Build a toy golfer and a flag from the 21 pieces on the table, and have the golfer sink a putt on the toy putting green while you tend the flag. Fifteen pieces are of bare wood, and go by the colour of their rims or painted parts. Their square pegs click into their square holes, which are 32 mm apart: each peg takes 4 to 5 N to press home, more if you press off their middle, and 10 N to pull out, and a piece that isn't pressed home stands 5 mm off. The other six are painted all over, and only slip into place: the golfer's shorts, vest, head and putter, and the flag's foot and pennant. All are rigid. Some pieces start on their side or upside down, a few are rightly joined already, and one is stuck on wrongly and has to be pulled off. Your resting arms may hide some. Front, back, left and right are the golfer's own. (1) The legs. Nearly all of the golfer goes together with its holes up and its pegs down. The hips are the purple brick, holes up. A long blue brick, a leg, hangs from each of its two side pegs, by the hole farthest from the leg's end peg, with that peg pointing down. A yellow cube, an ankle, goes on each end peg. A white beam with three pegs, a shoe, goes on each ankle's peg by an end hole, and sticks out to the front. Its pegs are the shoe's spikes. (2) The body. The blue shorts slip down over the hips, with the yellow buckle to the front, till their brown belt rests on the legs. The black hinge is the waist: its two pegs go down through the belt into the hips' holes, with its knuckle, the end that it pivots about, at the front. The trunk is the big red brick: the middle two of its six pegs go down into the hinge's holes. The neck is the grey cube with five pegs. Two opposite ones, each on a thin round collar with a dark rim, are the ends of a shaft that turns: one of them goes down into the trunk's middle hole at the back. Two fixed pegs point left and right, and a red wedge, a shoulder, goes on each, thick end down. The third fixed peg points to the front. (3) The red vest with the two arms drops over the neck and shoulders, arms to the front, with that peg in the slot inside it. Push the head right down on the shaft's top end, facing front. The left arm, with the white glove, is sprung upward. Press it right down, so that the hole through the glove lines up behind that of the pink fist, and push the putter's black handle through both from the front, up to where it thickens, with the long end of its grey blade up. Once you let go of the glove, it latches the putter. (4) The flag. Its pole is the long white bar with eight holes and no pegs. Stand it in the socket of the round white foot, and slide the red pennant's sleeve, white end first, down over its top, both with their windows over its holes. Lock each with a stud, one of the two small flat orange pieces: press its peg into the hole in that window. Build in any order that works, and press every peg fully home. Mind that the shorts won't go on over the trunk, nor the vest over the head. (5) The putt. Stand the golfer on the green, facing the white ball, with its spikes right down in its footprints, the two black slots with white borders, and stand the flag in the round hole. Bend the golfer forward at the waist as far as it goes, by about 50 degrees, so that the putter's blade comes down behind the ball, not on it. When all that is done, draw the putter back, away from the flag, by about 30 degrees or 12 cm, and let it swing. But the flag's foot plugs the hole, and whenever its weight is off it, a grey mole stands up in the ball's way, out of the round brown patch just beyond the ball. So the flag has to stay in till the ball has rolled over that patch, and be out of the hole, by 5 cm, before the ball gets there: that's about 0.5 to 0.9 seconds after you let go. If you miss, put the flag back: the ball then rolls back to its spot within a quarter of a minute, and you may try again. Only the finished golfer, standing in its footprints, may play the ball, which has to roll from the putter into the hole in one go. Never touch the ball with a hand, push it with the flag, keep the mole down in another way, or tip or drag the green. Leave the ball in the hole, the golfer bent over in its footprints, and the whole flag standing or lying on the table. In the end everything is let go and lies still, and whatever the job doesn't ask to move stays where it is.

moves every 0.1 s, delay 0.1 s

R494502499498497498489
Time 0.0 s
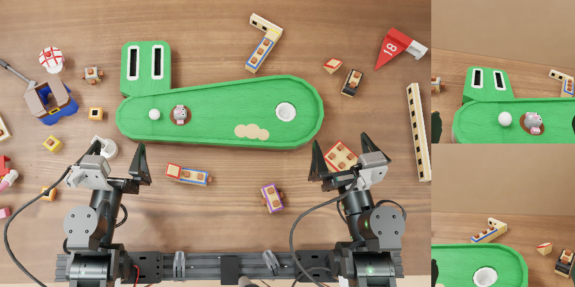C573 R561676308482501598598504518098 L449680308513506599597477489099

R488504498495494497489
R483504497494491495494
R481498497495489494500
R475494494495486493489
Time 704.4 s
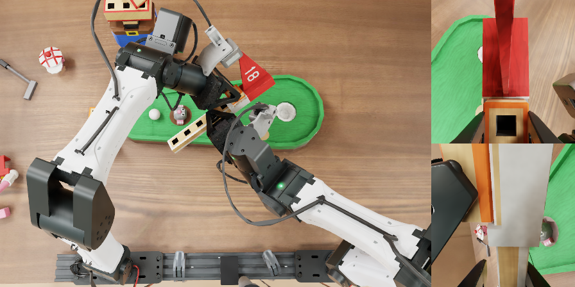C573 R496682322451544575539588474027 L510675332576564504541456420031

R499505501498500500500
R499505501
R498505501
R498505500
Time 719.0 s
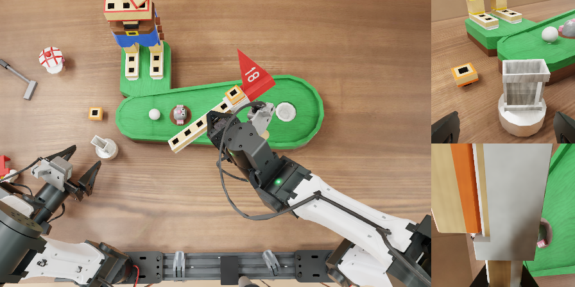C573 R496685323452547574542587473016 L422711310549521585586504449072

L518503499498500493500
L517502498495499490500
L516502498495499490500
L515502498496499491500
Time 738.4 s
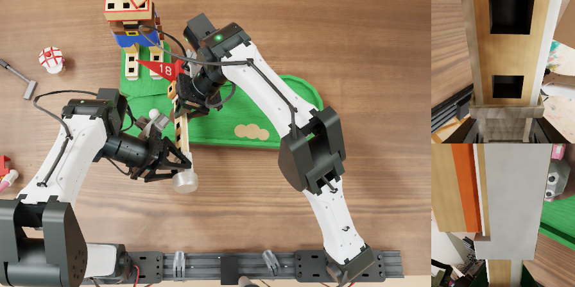C573 R478695326445576466582557495016 L484687294583552480556421526038

hold
L500500502502502499509
L500501505
L499501507501503499500
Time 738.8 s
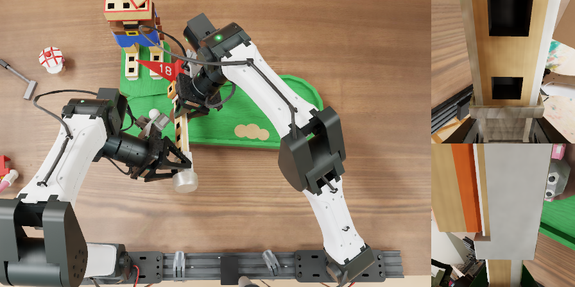C573 R478696326445576467582557495016 L484688294583552480556421525038

L499500507
L499500507500503499500
L499500506
L499500507
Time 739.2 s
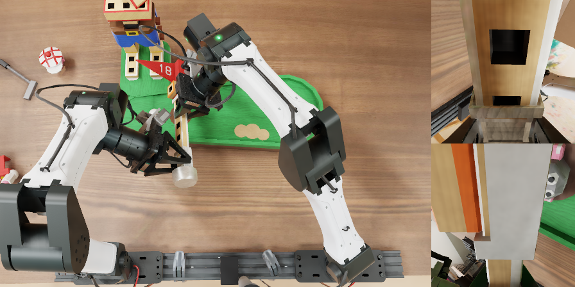C573 R478696326445576467582557495016 L484688297583551478556421525038

L499500506500503499500
L500499506
L500500507501503499500
L499500508501503499500
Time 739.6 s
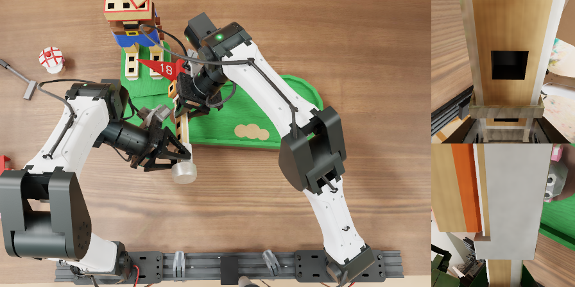C573 R478695327445576467582557494016 L483688299583550475556421525038

L498501509500503499500
R499500497 L498501509
R498500496 L498502511
R497500495 L497502512
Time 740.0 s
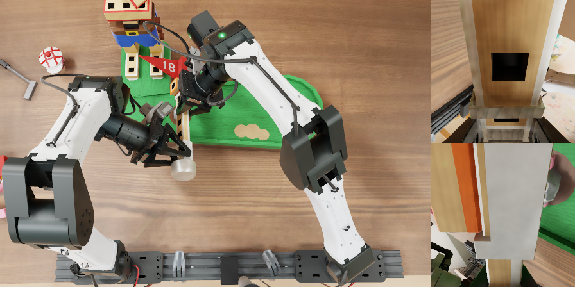C573 R479696328444577468582557492016 L483689300582549472556420524038

R497500494 L497502513
R497499492499497500490 L497502514
R496499491499496501490 L498502515
R496498489499496501490 L500500500500500500500
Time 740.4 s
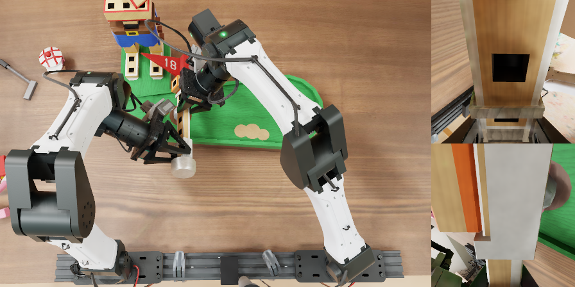C573 R480696330444577470582557492016 L483689302582549470556420523038

R496498487499495501490 L500500500
R496498487499495501490
R495498487499495501490
R495498487499495501490 L500500503502499501500
R495498487499495501490 L500500505504499501500
R495498487499495501490 L500500507505499501500
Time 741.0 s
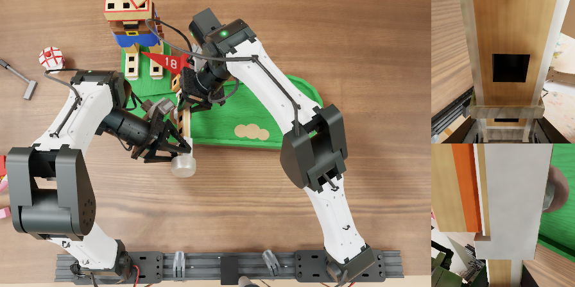C573 R480696330444577470582557492016 L483689302582549470556420522038

R495498487499495501490 L499500509506498502500
R495497486498496501490 L499500511506498502500
R495497490499497501490 L498498507
R496497492 L498498507
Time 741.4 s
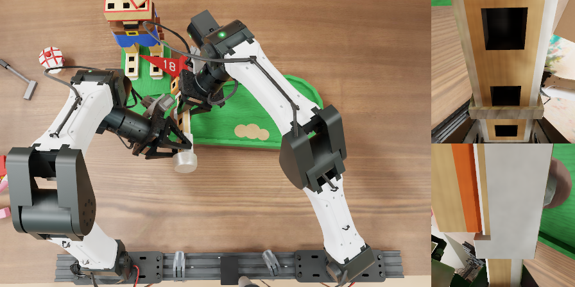C573 R479696329445577469582556493016 L484690305582551474556420520038

R496497492 L498498509
R496497492 L498499512
R496498492 L499500514
R497498492 L499499511
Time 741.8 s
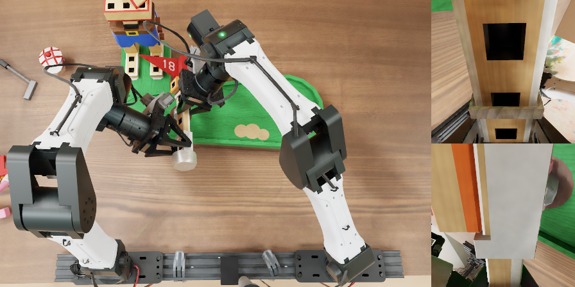C573 R479696329444577469582557494016 L483691307581552474557420520038

R497498492 L499499507
R497499492 L499498505
R496498492 L499498505
R497499492 L499498505
R497499492 L499498505
R497499492 L499498505
R497499492 L499498505
R497499492 L499498504
R497499492 L499498504
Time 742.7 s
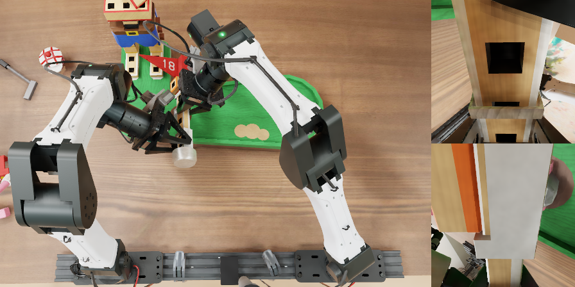C573 R479696329444577469582557494016 L483691308581552474558421520038

R497499492 L499498503
R497499492 L500498503
R497499492 L499499506501499500500
R497499492 L499500509501499501500
R497499492 L499500509
R498499492 L499500509
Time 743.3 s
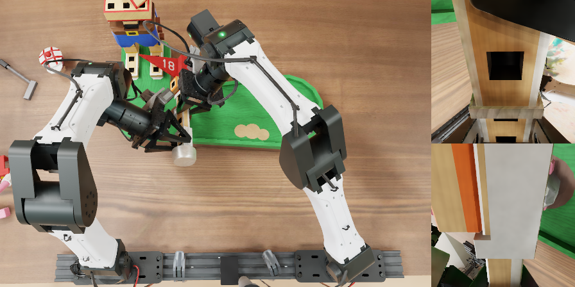C573 R479696329444577469582557494016 L483691309580553474558421520038

R498499492 L499500510
R498499492 L500500510
R498499492 L499500511
R498500492 L500501510
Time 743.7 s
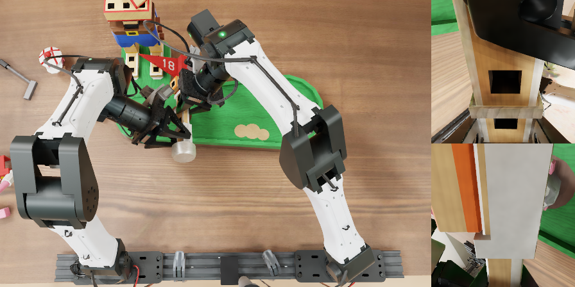C573 R479696329444577469582557494016 L483691311580554474559422520038

R498500493 L500500507
R498500493 L500500507
R498500493 L500500509
R498500492 L500500510
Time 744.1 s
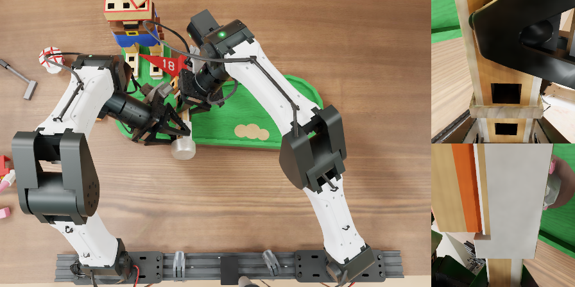C573 R479696329444577469582557493016 L482692313580554473559422520038

R498499491 L500500508
R498499490499497500490 L500500507
R497499489498497500490 L500499506
R497499489498497500490 L500499506
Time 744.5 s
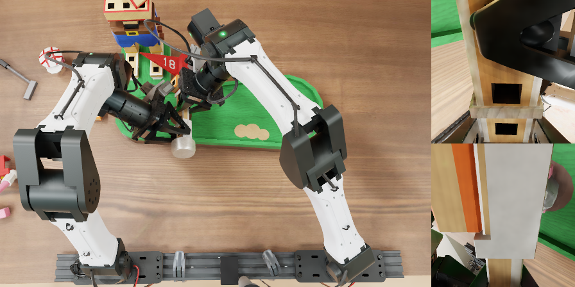C573 R479696330444577470582557493016 L482692313580554473559422520038

R497499489498497500490 L500499506
R497499489498497500490 L500499506
R497499489498497500490 L500499506
R497499489498497500490 L500499506
R497499489498497500490 L500499506501499499514
R497499489498497500490 L500499506501499499514
R497499493 L501502501499499500508
R500499498 L502504497
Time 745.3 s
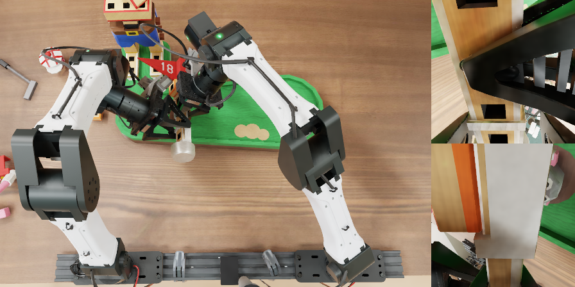C573 R478696327445577467583556494016 L482691316581554476558421518052

L503503496497500500500
L502503495497500500500
L492502498496501501500
L482500501496501501500
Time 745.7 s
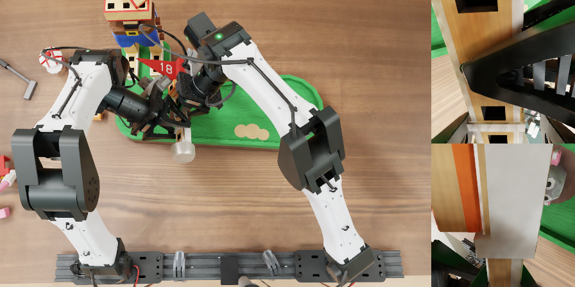C573 R478696327445577467582557495016 L482691317581554476558421518052

L474498504504501504500
L471499503513503508500
R501498502 L471507496514505512500
R501498503 L470513491515506516500
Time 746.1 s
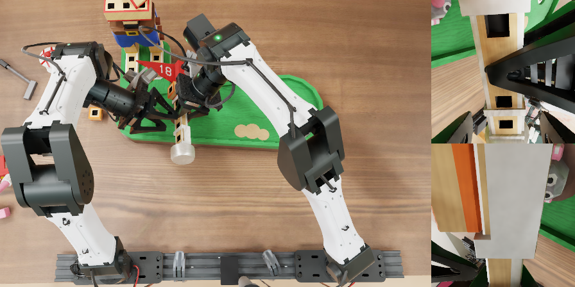C573 R478696326445576466582556494016 L473690322580558483560421515052

R501498503 L469515491516505518507
R501498503 L468517490515504520507
R501498503 L466517491514502521505
R501498503 L465516492513501522500
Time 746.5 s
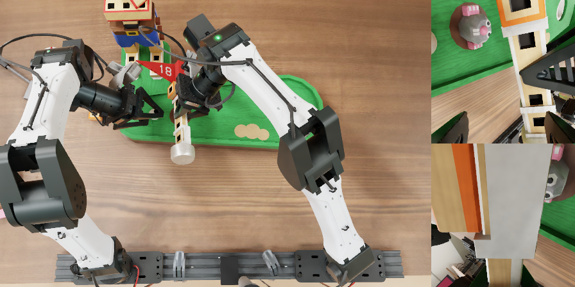C573 R478696326445576466582556494016 L463692325570572498572430498059

R501497503 L464516493512500522500
R501497503 L463517495512499523500
R501498503 L462521495511498523500
R501497503 L461524494510497523500
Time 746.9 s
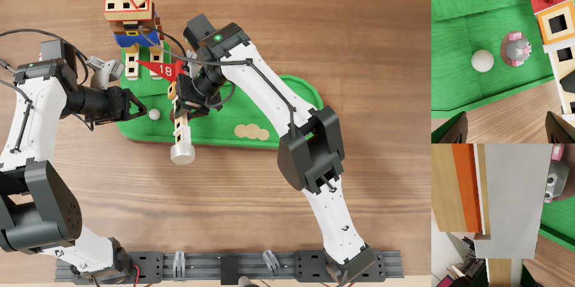C573 R478696326445576466582556494016 L453694329557581515582444489060

R501498503 L460526493509496523500
R501498503 L460526493508495523500
R501497503 L460524492508494523500
R501497503 L459522491508493523500
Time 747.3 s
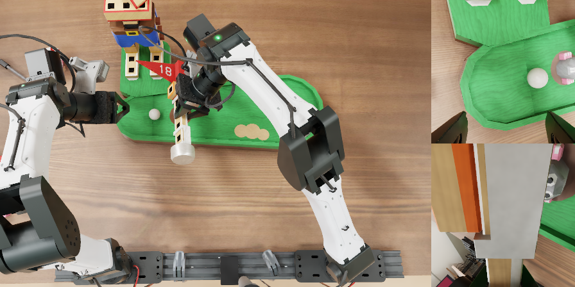C573 R478696326445576466582556494016 L439699334536586536593467486060

R501498503 L459519489507492523500
R501498503 L462517488505492521500
R501498503 L473515486501493517500
R501497503 L478518485500494514500
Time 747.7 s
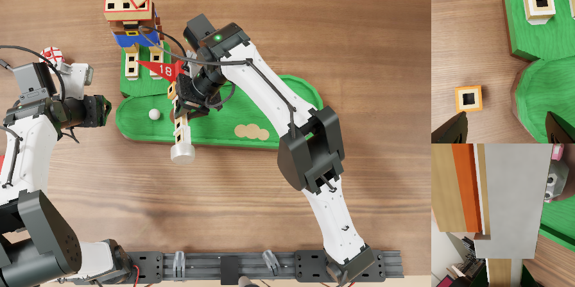C573 R478696326445576466582556494016 L427702336517585550599486491060

R501497503 L481519486500494513500
R501498503 L482519485499494512500
R501498503 L488519485497496509500
R501498503 L493519486495497507500
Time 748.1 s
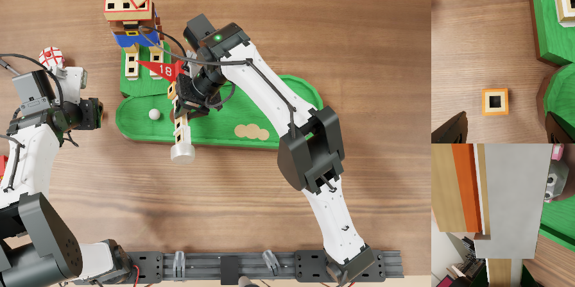C573 R478696326445576466582556494016 L422704337507584554600494495060

R501498503 L496520486495498506500
R501498503 L498522486494498505500
R501498502 L500525485493498504500
R500497502 L501527485493498504500
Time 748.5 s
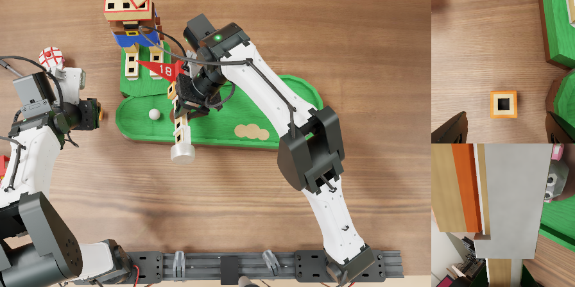C573 R478696326445576466582556494016 L421705338505583556600497496060

R500498501 L501526485493498503500
R500498501 L502525483492498503500
R500498501 L502521484493498503500
R500498501 L502520485493499502500
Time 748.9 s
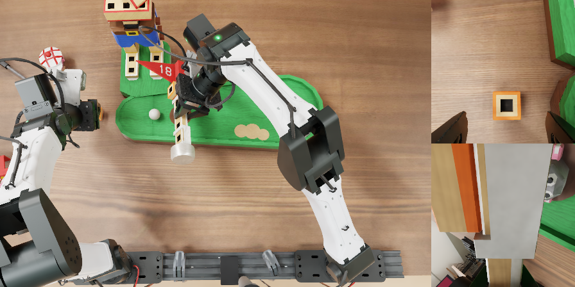C573 R478696326445576466582556494016 L420706338503583556600498497060

R500498501 L501520484493498502500
R500498501 L502519485493499502500
R500498501 L503519485493499502500
R500498501 L503519485493499502500
R500498501 L503519485493499502500
R500498501 L503519485493499502500
R500498501 L503519485493499502500
R500498501 L501515487494499502500
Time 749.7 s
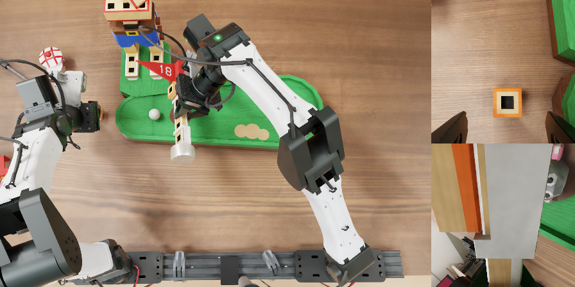C573 R478696326445576466582556494016 L420708336502584554600499498060

R500498501 L501509492496499502500
R500498501 L501505496
R500498501 L502504497
R500498501 L502504497
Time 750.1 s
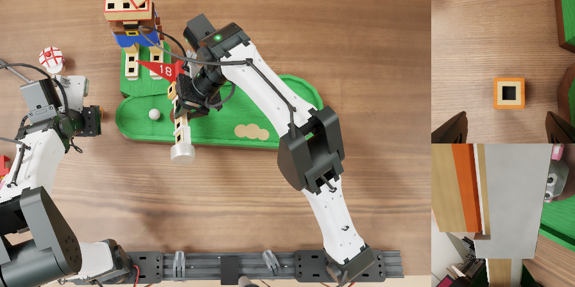C573 R478696326445576466582556494016 L420710334500586552600500498060

R500498501 L502504497
R500498501 L502503497
R499498501 L502503497
R499498501 L502503497
R500498501 L501503497
R500498501 L501502497
R499498501 L501502498
